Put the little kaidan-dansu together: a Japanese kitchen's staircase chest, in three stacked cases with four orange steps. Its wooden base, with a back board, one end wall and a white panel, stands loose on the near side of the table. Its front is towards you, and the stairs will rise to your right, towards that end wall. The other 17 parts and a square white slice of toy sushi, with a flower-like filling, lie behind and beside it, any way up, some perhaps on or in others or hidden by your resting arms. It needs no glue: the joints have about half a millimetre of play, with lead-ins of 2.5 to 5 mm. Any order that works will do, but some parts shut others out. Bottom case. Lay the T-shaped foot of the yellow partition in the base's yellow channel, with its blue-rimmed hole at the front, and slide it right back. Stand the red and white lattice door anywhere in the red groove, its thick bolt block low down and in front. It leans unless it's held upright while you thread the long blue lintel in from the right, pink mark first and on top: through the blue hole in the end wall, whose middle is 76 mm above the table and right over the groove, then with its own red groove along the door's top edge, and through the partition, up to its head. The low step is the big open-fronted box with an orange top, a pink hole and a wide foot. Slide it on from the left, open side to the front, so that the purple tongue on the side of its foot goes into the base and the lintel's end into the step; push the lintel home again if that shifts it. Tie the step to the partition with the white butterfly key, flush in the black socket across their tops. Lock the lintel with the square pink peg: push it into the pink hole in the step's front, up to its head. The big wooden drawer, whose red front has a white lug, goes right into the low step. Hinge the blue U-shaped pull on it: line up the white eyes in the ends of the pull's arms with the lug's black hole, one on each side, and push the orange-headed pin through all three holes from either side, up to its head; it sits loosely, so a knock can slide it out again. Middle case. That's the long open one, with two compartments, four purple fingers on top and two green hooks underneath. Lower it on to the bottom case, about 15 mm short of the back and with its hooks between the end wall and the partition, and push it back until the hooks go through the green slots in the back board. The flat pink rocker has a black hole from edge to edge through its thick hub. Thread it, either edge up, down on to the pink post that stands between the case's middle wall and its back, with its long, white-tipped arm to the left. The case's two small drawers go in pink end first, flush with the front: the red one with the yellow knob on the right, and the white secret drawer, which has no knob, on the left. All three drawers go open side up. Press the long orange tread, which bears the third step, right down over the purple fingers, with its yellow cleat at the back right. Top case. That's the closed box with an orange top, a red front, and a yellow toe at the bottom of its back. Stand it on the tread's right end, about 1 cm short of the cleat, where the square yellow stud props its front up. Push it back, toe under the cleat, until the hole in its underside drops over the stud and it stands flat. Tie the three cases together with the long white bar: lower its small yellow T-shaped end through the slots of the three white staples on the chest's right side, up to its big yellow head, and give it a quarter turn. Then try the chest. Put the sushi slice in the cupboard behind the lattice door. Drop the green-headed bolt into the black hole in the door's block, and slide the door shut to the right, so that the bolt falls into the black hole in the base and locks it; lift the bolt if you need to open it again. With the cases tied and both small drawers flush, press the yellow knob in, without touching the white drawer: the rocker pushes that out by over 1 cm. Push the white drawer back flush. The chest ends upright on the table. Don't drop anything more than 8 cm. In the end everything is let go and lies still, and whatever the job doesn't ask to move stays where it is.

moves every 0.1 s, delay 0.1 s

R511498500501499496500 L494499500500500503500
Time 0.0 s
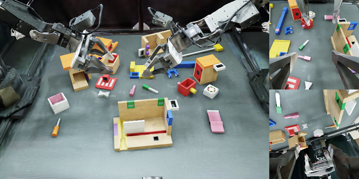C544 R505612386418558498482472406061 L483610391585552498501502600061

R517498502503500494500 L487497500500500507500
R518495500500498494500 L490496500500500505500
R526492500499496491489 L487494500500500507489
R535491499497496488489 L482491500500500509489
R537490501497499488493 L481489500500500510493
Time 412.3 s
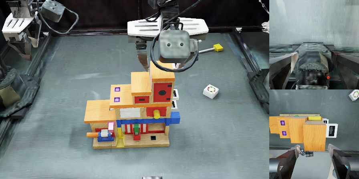C544 R516585353498600501600502502060 L426597390501600500501500600059

R517485523496508503500
R518496529496510504500
R521506530495510503500
R524511532494510504500
R517508523496508503500
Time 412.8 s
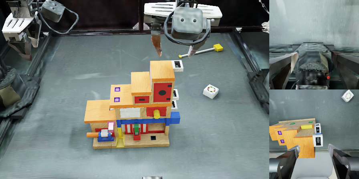C544 R524582363494600495599506490060 L426597390501600500501500600059

R517510523496508503494
R520512525495509503494
R523513531495510504500
R517510524496508503500
R517512523496507503500
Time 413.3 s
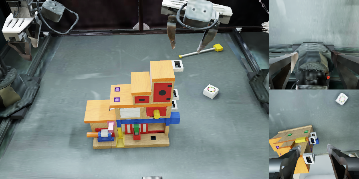C544 R532587374488599490597510477055 L426597390501600500501500600059

R520514525495508503500
R522516531495510503500
R516512524496508502500
R516514523496508502500
R519516525495509502500
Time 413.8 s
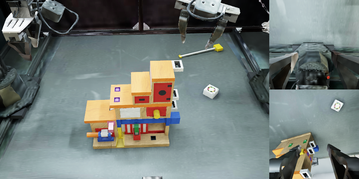C544 R540591385481597485593513465055 L426597390501600500501500600059

R522518531494511503500
R516513523496508502500
R517515522496508502500
R519516524495508502500
R522518531494511503500
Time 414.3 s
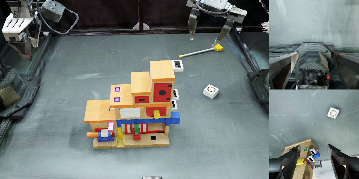C544 R549596395475595482588515454055 L426597390501600500501500600059

R516515524495508502500
R517515522495508501500
R519517523494508502500
R523520530494511502500
R517516524495509501500
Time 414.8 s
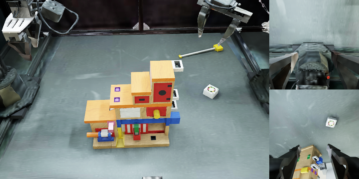C544 R557601407468592480580515443055 L426597390501600500501500600059

R516516522495509501500
R518517523494509502500
R523519530493511503500
R518516523494509502500
R517517522493508502500
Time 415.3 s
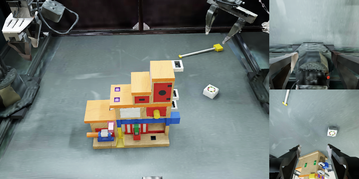C544 R566607418460590480571516432055 L426597390501600500501500600059

R519519523492508502500
R523521529492511502500
R518516522493509502500
R518516520493508502500
R519518523492508503500
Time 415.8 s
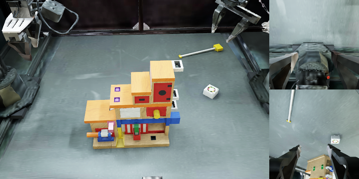C544 R573612429454586479562514423055 L426597390501600500501500600059

R523520528492510503500
R518516521493509502500
R517515521494508503500
R518515526494509504500
R523517532493511504500
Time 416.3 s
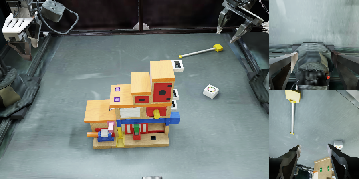C544 R581619438449583478552510415055 L426597390501600500501500600059

R517512525495508503500
R516512524495508503500
R517514527495508504500
R522518532494510505500
R518514525495508504500
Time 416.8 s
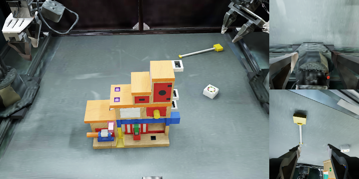C544 R589626450442579479540505409055 L426597390501600500501500600059

R514514521496507503500
R510514520496507503500
R510515520496507503500
R509513517497506503500
R508510514498505503500
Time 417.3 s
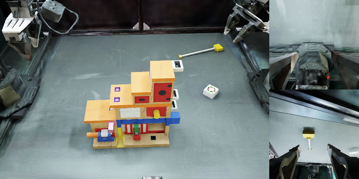C544 R595632458437575481530501405055 L426597390501600500501500600059

R506507510498503502500
R502507507
R498507504
R496507502500501501500
R495507501
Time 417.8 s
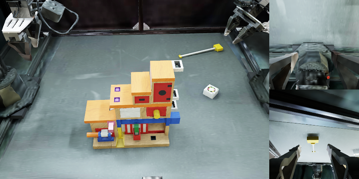C544 R596635461435574482526499404055 L426597390501600500501500600059

R494508499
R493508497
R494506495
R496504495
R497503495
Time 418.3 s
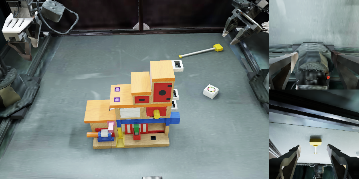C544 R595637463435574484525501403055 L426597390501600500501500600059

R497503495
R497503496
R498502496
R499501497
hold
hold
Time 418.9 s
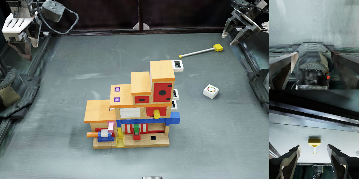C544 R594638462434574483526500403055 L426597390501600500501500600059

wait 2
R498502499
R496504500
R495505500
R495506500
R494506499
R495505500
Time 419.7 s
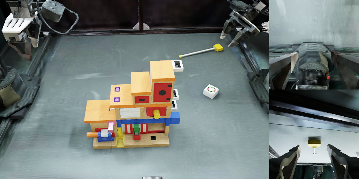C544 R593639461434573482526500403055 L426597390501600500501500600059

R495506499
R495506499
R496505500
R495505499499500500500
R495506499
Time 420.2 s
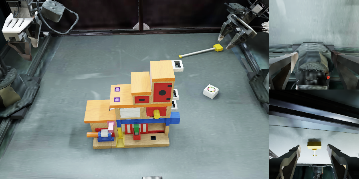C544 R590641461434573482526499403055 L426597390501600500501500600059

R495506499
R495506499
R495506499
R495505499
R497506500
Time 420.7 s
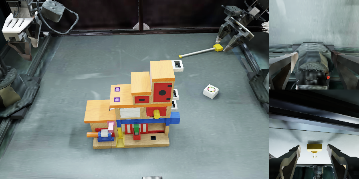C544 R588644460434573481526499403055 L426597390501600500501500600059

R499506500
R500506500
R500505500
R500500500
R500500500
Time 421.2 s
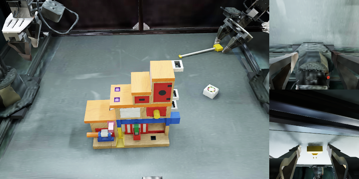C544 R588645460434573481526499403055 L426597390501600500501500600059

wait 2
R501496500
R501491500
R501494500
R501500501
R501503501
R501502501
hold
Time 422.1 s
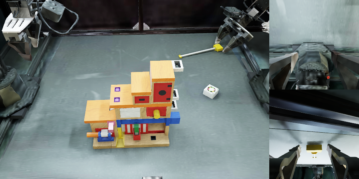C544 R588644460434573481526498403055 L426597390501600500501500600059

hold
hold
R500500501500500500460
R500500501500500500460
R500501501500500500460
R500500500500500500468
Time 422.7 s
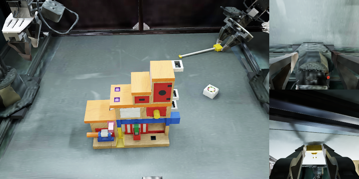C544 R588645460434573481526498403034 L426597390501600500501500600059

R500500500500500500468
R500500500500500500468
R499498500
R497496500501499500490
R497484498502498500490
R497472497503497500490
R493464488508491501490
R489463479512486502490
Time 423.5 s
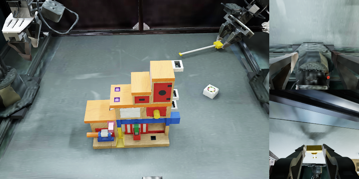C544 R587641460434573481528500404034 L426597390501600500501500600059

R486466475515484502490
R486469477515485502490
R485469476516484502490
R484469473516484503490
R483469471516483503490
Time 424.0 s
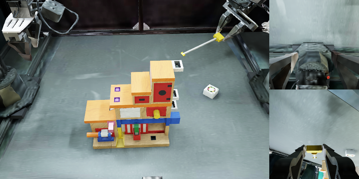C544 R581625450436575483550523416034 L426597390501600500501500600059

R482470470515483502490
R482470471515483502490
R482470470516483502490
R483471470516483502490
R482471471516483502490
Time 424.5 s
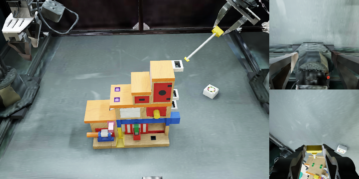C544 R574611438437576486567544441034 L426597390501600500501500600059

R482472471515484502490
R482472471515484502490
R482472471515483502490
R482471472516483502490
R482469474516483502490
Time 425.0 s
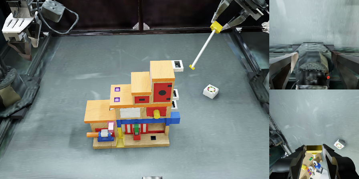C544 R567599425438578488577557472034 L426597390501600500501500600059

R481467476517484503490
R480466477517484503490
R480466476516485503490
R480466476516485503490
R480466476517484504490
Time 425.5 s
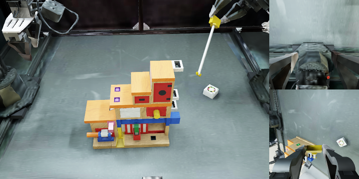C544 R560587412438578491578562508034 L426597390501600500501500600059

R479466476517484504490
R479465477517485504490
R478465477517485504490
R479465476517484504490
R478464476516484504490
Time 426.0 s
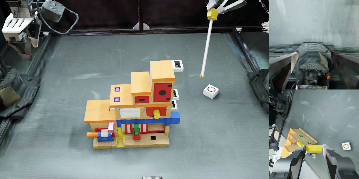C544 R553576402437578494570560539034 L426597390501600500501500600059

R477466476516485503490
R476467476516485503490
R476467475516484503490
R476467476516485504490
R477467476516485504490
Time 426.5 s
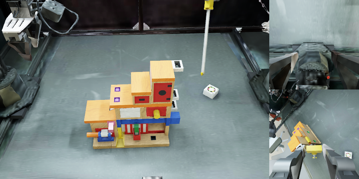C544 R545562390436576496553549570034 L426597390501600500501500600059

R477467475517484504490
R476466474517484504490
R476467473517484504490
R476467473517484504490
R476467473517484504490
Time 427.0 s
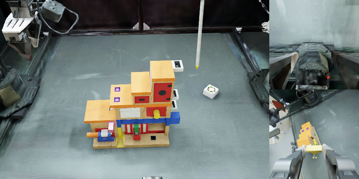C544 R536549377433574498528528592034 L426597390501600500501500600059

R476468472516484504490
R479473476514486504490
R482479480511489504490
R485483485509492504490
R488486488507494503490
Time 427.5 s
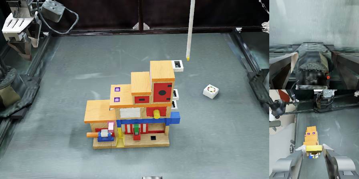C544 R528540367432573498507509599034 L426597390501600500501500600059

R491489491505495503490
R493493495503497503490
R494498497502499503490
R494500498502499503490
R495504497
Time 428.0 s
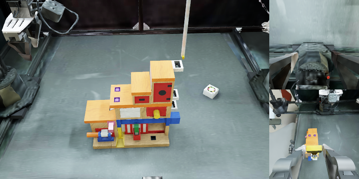C544 R526538363431572498501503600034 L426597390501600500501500600059

R496506498502499501490
R497503498
R497500500
R498498500
R498497500
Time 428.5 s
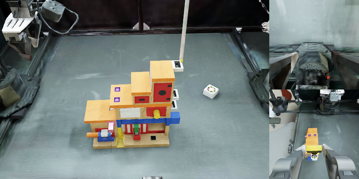C544 R525541363431572498500502600034 L426597390501600500501500600059

R498498500
R497497500
R498498500
R499498500
hold
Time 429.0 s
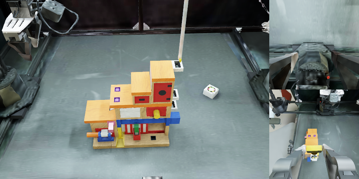C544 R525541363430572499500501600034 L426597390501600500501500600059

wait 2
R499501500499500501490
R499503499499501502490
R500506500
R500508500
R501506500
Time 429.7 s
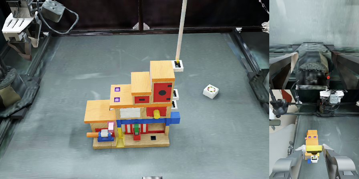C544 R524541363429570499500502600034 L426597390501600500501500600059

R501504501
R501503500
R500502500
R501502500
R501502500
R501502500
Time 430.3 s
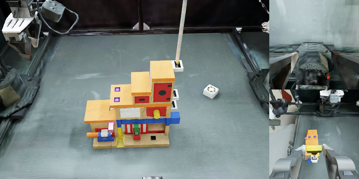C544 R525542363429570499500502600034 L426597390501600500501500600059

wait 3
R499502500
R499505500
R500506500
R500506501
R500506501
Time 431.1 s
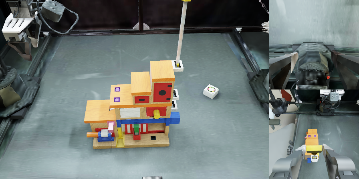C544 R525544363429570499500502600034 L426597390501600500501500600059

R499508501
R499506501
R499506501
R500506501
R500507501
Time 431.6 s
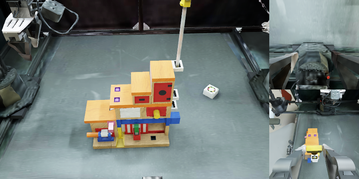C544 R525547362429570499500502600034 L426597390501600500501500600059

R499508501
R499508501
R500506501
R499507501
R499507501
